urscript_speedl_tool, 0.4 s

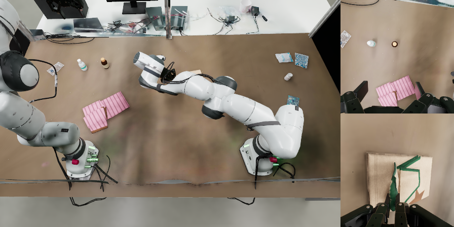R 12 1028 754, 62 77 12, 74 -63 21, 12. L -502 598 837, 3 100 6, 99 -4 12, 88. Camera 1099, -2 90 43, 100 2 0

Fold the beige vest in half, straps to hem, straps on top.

speedl(in_tool([0.000, -0.011, 0.009, 0.01, 0.00, 0.01]), a=5) # right
rq_move(254) # right
speedl(in_tool([0.000, 0.000, 0.000, 0.00, 0.00, 0.00]), a=5) # left
rq_move(0) # left
